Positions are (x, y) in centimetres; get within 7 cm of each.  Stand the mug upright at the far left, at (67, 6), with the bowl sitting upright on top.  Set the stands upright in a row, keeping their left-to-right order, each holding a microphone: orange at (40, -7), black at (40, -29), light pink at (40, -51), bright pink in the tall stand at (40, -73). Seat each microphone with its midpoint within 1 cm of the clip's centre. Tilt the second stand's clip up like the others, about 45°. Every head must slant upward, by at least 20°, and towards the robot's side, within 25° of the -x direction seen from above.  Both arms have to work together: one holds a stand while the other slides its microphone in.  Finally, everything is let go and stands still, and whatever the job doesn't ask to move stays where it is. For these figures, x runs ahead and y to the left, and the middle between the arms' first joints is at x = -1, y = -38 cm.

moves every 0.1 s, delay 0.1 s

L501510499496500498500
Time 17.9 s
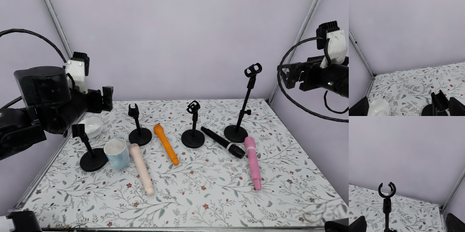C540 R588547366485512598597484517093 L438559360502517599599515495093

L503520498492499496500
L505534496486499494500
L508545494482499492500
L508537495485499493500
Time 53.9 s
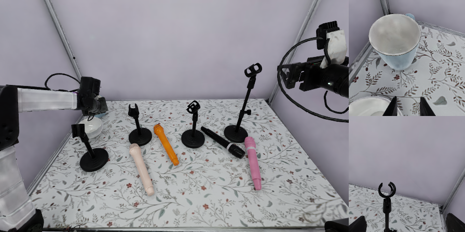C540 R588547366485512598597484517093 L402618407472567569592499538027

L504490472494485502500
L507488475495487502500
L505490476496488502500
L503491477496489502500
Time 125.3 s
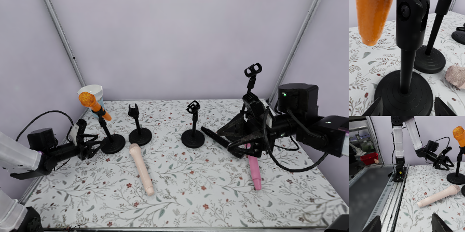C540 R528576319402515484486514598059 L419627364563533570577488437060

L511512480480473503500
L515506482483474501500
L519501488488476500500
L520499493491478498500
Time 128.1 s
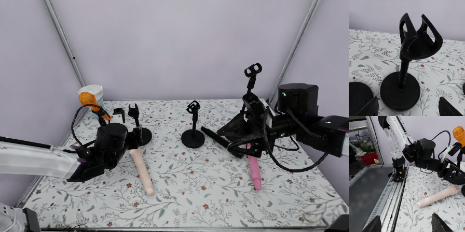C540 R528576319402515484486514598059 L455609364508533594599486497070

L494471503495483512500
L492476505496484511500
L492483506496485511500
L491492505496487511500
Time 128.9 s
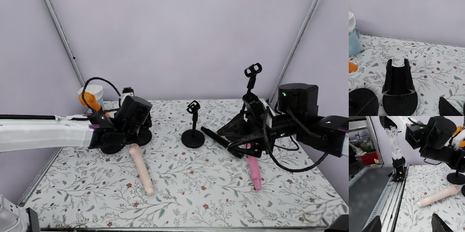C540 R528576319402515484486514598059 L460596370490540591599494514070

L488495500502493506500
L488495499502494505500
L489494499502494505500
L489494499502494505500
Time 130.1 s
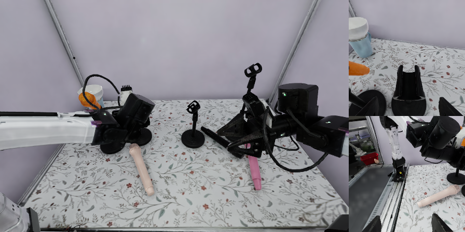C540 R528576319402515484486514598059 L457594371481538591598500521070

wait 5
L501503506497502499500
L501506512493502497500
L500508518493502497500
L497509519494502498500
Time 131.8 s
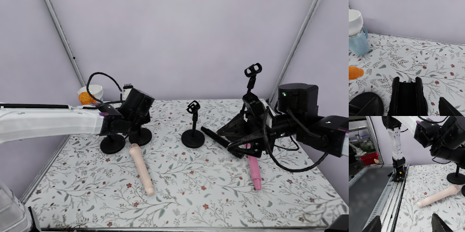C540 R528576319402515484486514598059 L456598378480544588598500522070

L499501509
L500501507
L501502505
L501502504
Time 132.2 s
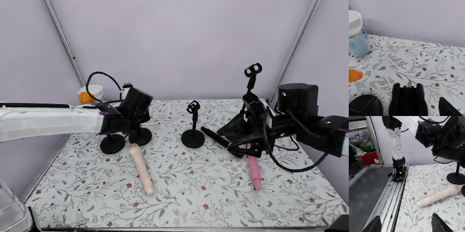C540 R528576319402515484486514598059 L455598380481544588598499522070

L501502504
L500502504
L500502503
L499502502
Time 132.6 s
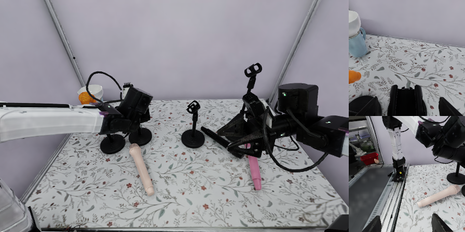C540 R528576319402515484486514598059 L456598380482544588598499521070

L499503500
L499503499
L499503499
L498503499
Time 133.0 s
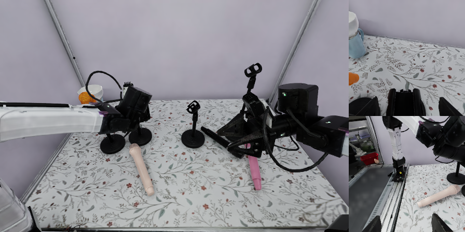C540 R528576319402515484486514598059 L456598381483544588598498519070

L498502499
L498502499
hold
hold
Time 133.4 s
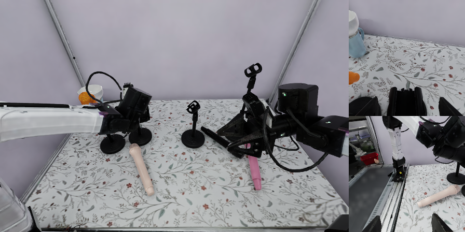C540 R528576319402515484486514598059 L456598381483544588598499519070

hold
L500500500499499500494
L500500500499499500494
L500500500499499500488
L500499500500499500488
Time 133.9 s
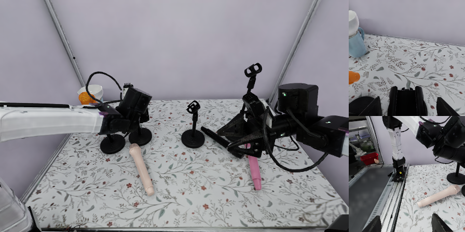C540 R528576319402515484486514598059 L456599381483544588598499519063

L500498500500499500488
L501497501501499499488
L501496501501499499488
L501496501501499499488
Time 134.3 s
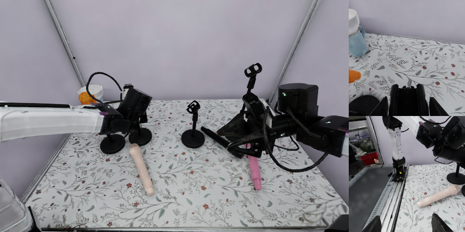C540 R528576319402515484486514598059 L455600380482545587598500520046

L501496501501499499488
L501496501501500499488
L501496501502500499488
L501496500502500499494
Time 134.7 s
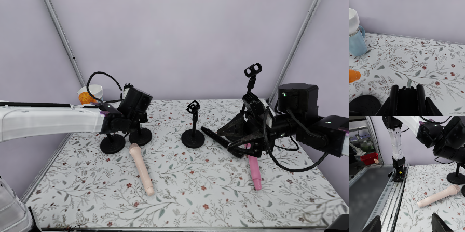C540 R528576319402515484486514598059 L456599381482546587598500520039

L500497500502500499494
L499490499500500501494
L497484498499500502504
L498472498
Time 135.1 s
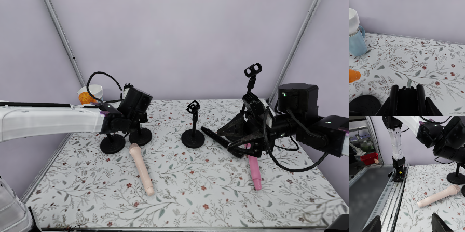C540 R528576319402515484486514598059 L455599381482546587598500520039

L499462498
L503459503503498499500
L508459507505497497500
L516466509505494497500
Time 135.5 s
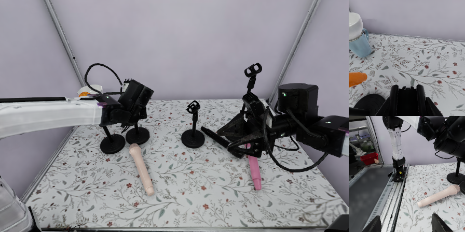C540 R528576319402515484486514598059 L455594380480549585598504520039

L522475509504491498500
L530482507504491500500
L534484503504491500500
L529482503506492499500
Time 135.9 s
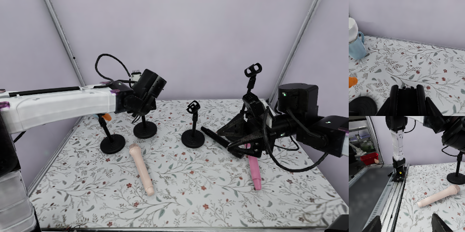C540 R528576319402515484486514598059 L465590385478549584597502524039

L524478504508492498500
L513481503508493499500
L507485503507493501500
L502495502508494500500
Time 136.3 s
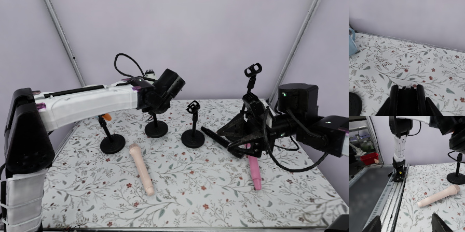C540 R528576319402515484486514598059 L476590386477549584596499527039

L500500502508495500500
L498499501509496499500
L497499501508496499500
L497498501508496500500
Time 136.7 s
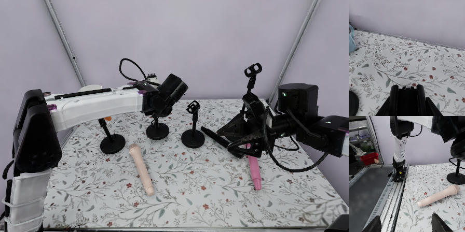C540 R528576319402515484486514598059 L476595387476550583596500528039

L497495500508496500500
L497493501508496500500
L497494500508497500500
L497495500507497501500
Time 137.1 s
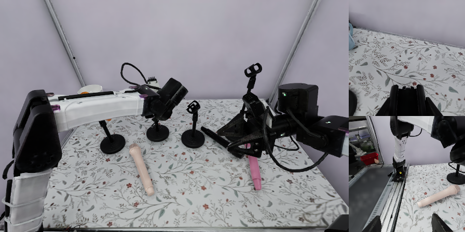C540 R528576319402515484486514598059 L476598387476549583596500528039

L496495500507497501500
L496493499507497501500
L496495499506497502500
L496495498505497502500
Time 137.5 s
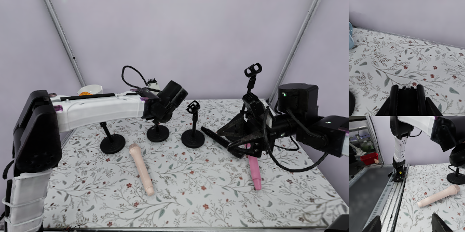C540 R528576319402515484486514598059 L476599387475548584596499529039

L496494498504498502500
L496494498504498502533
L496494498504498502533
L496495498504498502523
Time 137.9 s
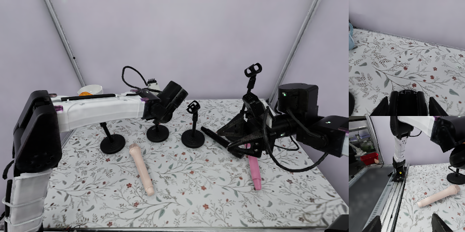C540 R528576319402515484486514598059 L476598387474546585595498530070

L496498496502499502500
L497500496
L498500496
L499497497
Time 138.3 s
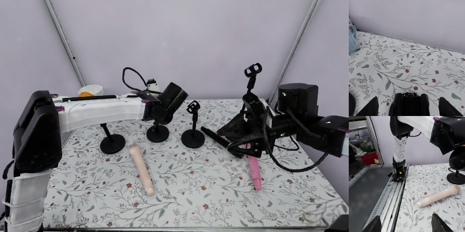C540 R528576319402515484486514598059 L475599387472544585595499531070

L499495498
L499495499
L500494499
L500496499
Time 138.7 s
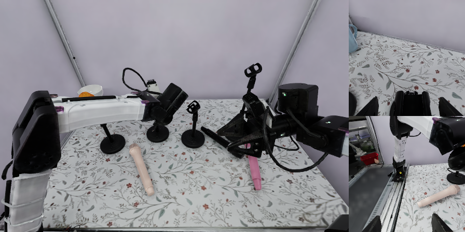C540 R528576319402515484486514598059 L475598387473544586595499531070

hold
hold
L501502500
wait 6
R501506504499502497500 L500500493499499501500
R502513507498505493500 L500498486498499502500
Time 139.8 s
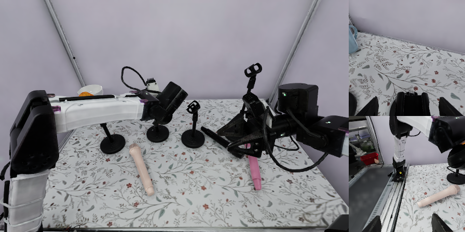C540 R528577319402515484486515598059 L475597386473544586595499531070

R504521514497509489500 L505492480499499501500
R506525520497513485500 L508486478501499499500
R508527527498516482500 L508483479502501496500
R511527531498518480500 L506485480502502494500
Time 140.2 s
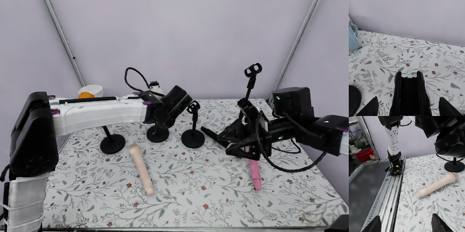C540 R529583321404524489494521598059 L478598380474546585596503528070

R513528532498518478500 L505490482501507492500
R516529533498518477500 L507498482500512491500
R517528533498517476500 L507511484498518490500
R519527534498517476500 L509517486497523489500
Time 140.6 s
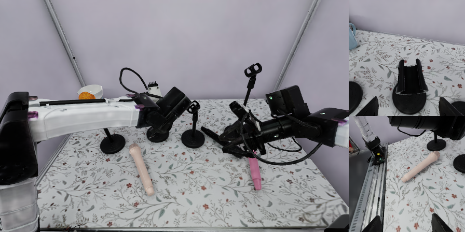C540 R533593329410543502514526596059 L478596374481546587598499522070

R521526533499516475500 L503523490497526488500
R522525533499516475500 L499524495498528487500
R524524533499516475500 L493523504499529487500
R525524533498516475500 L490521511500529487500
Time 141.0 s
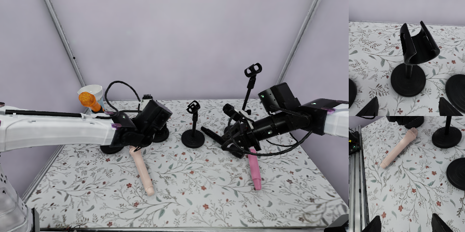C540 R538601337423562512534525591059 L474606367502553585600496501070

R526523533498516475500 L492517516502530487500
R527522533498516475500 L495514518504531487500
R527521532498516475500 L500508522507531487494
R528521532497516475500 L502501525509531486494
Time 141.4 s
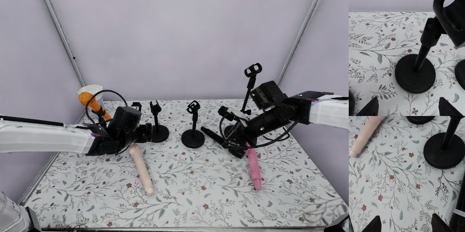C540 R544610345441579517550519584059 L464617371522556580597489481070

R528520532497517475500 L507496525512530486493
R528520531497517475500 L510498523514528488500
R527518529498516477500 L517504514515527490500
R524515526498514479500 L520505507516525492500
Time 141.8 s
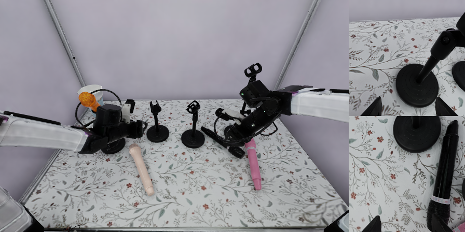C540 R551617354463591519564510576059 L461618379543547577590482461062

R519508519500511485500 L520499503514520493500
R516505517500510487500 L518491503516519493500
R514503514500509489500 L516487504516517494500
R511501515501507490500 L512490504515515495500
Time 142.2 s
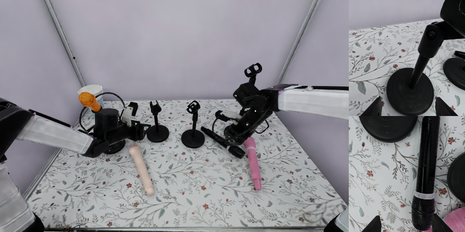C540 R556623359480596519572501569059 L465618381558535573581484443062

R509502514501506491500 L510494503514514496500
R508501512501506492500 L509494502514513496500
R507500512501505493500 L508493502514513496500
R506499512501505494500 L507494501514513496500
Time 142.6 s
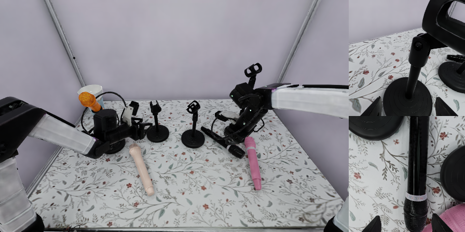C540 R558625361486597518575498567059 L467618382565527571575489435062

R505498511501504495500 L506494500515513496500
R504497509502504496500 L505495499514512496500
R503495507502503497500 L504497498513512496500
R503494506502502497500 L503496497512511496500
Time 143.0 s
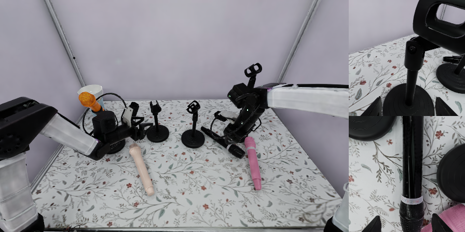C540 R559626362489598518576497565059 L468617383571519568570494429062

R502494506502502497500 L502497497510510496500
R502494506502502498500 L501498497508508497500
R502494506502502498500 L501499497506507497500
R502495505502502498500 L501500497505505498500
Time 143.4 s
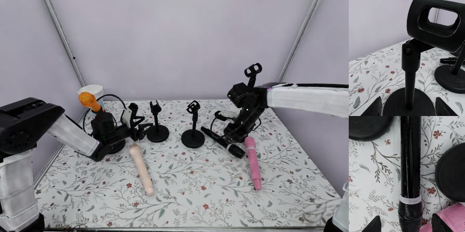C540 R559626363490598518576496565059 L468617383574514566567497426062

R501497503 L500502498504505498500
L500503498503504499500
L500503498502504499500
L500503498502504499500
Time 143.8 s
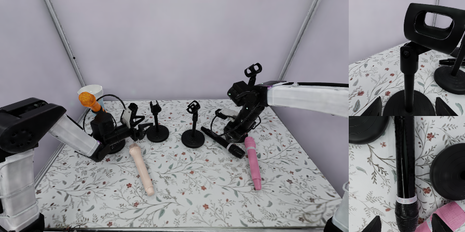C540 R560625364492598520577494564059 L468616383575512565566499425062

L500503498501504499500
L500503498501503499500
L500502498
hold
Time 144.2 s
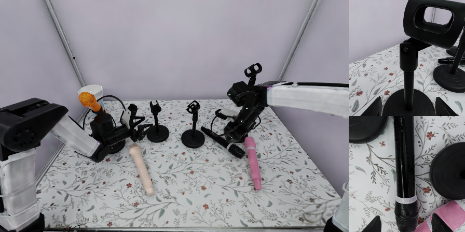C540 R560625364492598519577494563059 L468617383576511564564499423062

hold
hold
hold
L499502500
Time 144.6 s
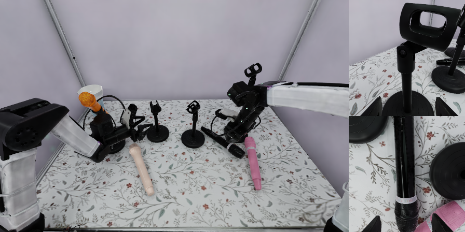C540 R560625364492598519577494563059 L469616382577510563563500422062

L499502500
R497508505502499501500 L506504507
R495516510503499502500 L512506513498499500500
R494527512503499502500 L519506519
R495534510 L522501521
R498531505 L520498515
R499528503 L517499512
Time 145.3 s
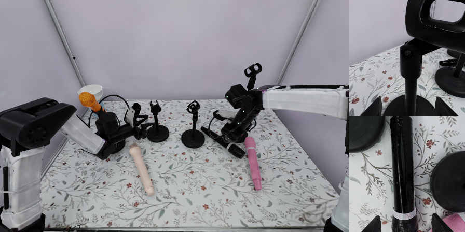C540 R558630367491597522577493563059 L472618387578510562563500422062

R500523502 L514500511
R500523501500499500500 L513501512
R501520499 L511500508
R501518498 L510500506
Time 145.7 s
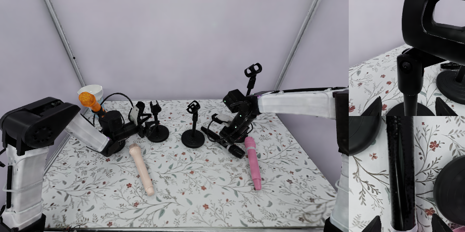C540 R557636369491597522577493563059 L476618390578510562563500422062

R502517496 L509499506499499500500
R502517496498499499500 L510498507
R502518495 L510498507
R503518495497499498500 L509498505
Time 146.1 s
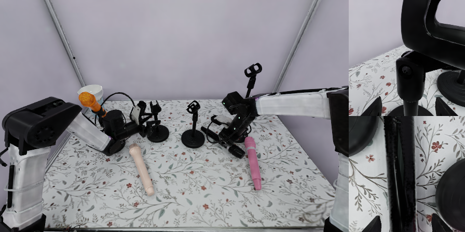C540 R557638369491597522577493563059 L476618390578510562563500422062

R503517495 L507499503
R502513495 L506498503
R502511495 L506498503
R502510494 L506499503
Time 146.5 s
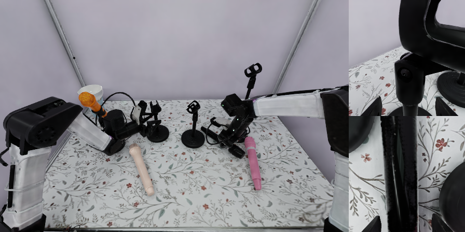C540 R557640369491597521577493563059 L477618391578510562563500422062

R502510494 L505498503
R503510493 L503499502
R503510493
R502509494
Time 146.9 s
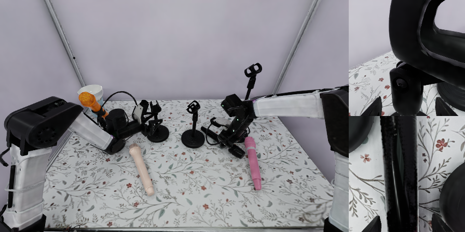C540 R558641369491597521577493563059 L478618391577510563563500422062

R501504497
hold
hold
hold
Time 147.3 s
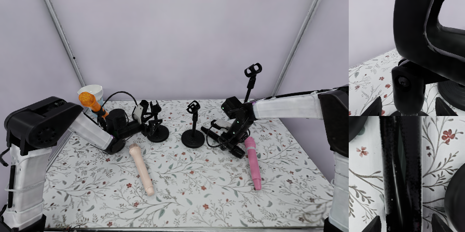C540 R558643368492598520577494563059 L478618391577511563564499423062

hold
R500500500500500500460 L500499500500500499460
R500500500500500500460 L500499500501500500460
R500500500500500500460 L500499500501500500460
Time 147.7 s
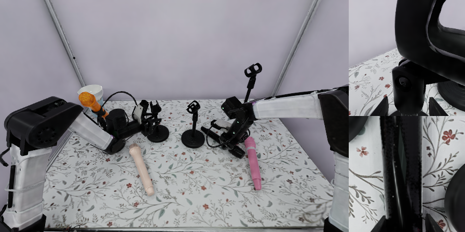C540 R558643368492598520577493564040 L478618391577511563564499423035

R500500500500500500466 L500499500501500500477
R500500500500500500466 L500499500501500500485
R500500500500500500466 L500499500501500500485
L500499500501500500485
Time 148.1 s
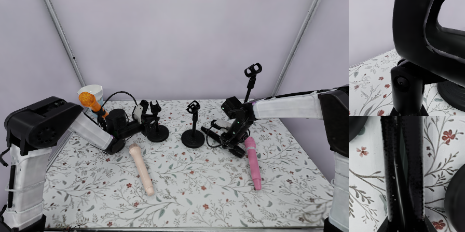C540 R558643368492598520577493564035 L478618391577511563564498423016

R501493497499500500490 L500494500500500501490
R502485495498500499490 L500489499498500501490
R500476493498502501490 L500479499
R497466492499503504490 L500469499
R494462481498508509490 L502465496500503501490
R489458472497512514490 L505460494503506500490
R485461463496516518490 L509461491506510498490
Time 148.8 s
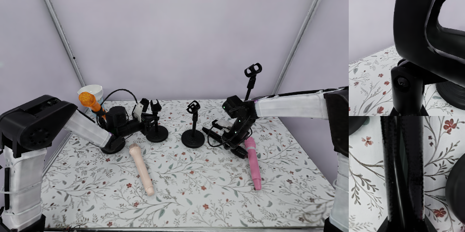C540 R559639365491598517578496562035 L478618391576517562564496423016

R483468454494517520490 L512461487507514497490
R484478461494514518490 L511461487508514496490
R482479462494514518490 L511460486508514496490
R479478465495515519490 L511460486508513495490
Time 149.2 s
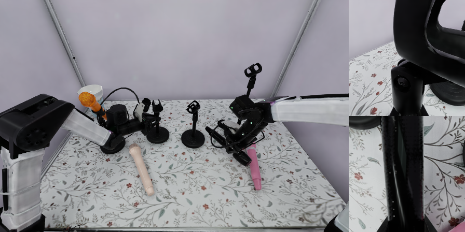C540 R557633352481597515585509552035 L480617389581519556558495419016

R479478468496514518490 L510459487509512495490
R472474469497514520490 L510457483509512495490
R466472472497514522490 L510454479509511495490
R468475475497513520490 L509453479509510495490
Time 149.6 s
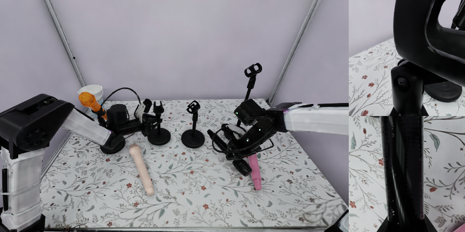C540 R552630341470595513589522541035 L482617386585519550552494415016

R462474478496512521490 L508455477510510495490
R458473481496512522490 L508458474511511494490
R457474483497512521490 L507462474511510494490
R454473483496511522490 L502462476511510494490
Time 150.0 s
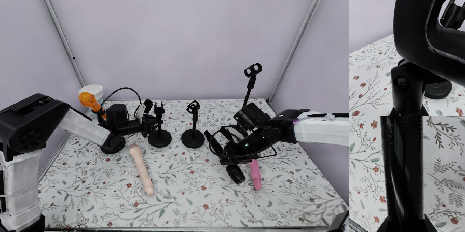C540 R542626332457589513587537531035 L484617381587520544547492412016

R453470486497510522490 L497460478512510494490
R451468488497510523490 L493460479512511494490
R449467488497510523490 L491462483512509494490
R449465488496509524490 L489464488513507494490
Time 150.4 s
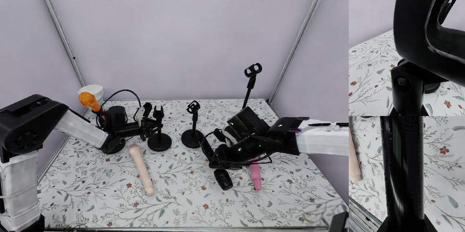C540 R531622327447584514584549524035 L484617377590520539542492410016

R449463489496509524490 L487465493513504494490
R449462490496509524490 L490470494513504494490
R449462489496509524490 L493475495513503494490
R450462490497509524490 L496480495513503494490
